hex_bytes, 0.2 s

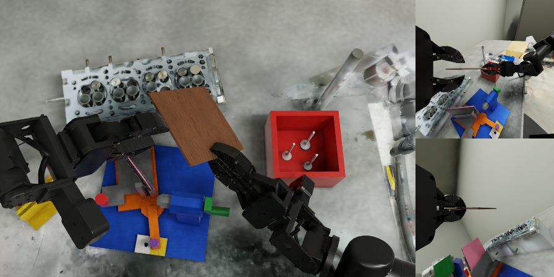R 14 736 222, -71 -28 65, -58 76 -31, 5. L -89 663 232, 65 65 40, -58 76 -30, 37. Camera 993, 0 95 32, 100 0 0

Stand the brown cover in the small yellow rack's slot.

8058077FD800800800FFF7F67F49387FB7FA7E5A43
